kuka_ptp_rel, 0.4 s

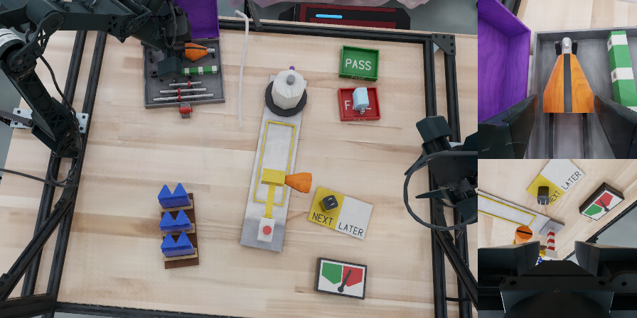R joints 26 45 61 -71 1 1, -81 -287 241, -24 52 -82, -91 -42 0, 41. L joints 56 99 49 -11 21 42, 272 198 32, 16 -55 -82, -98 -16 -8, 53. Camera -258 27 964, 26 2 -97, 8 -100 0

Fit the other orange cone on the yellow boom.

R: GRIP(42.0)
L: PTP_REL {A1 -0.15, A2 0.33, A3 -0.75, A4 1.38, A5 -0.22, A6 -0.49}
L: GRIP(10.2)
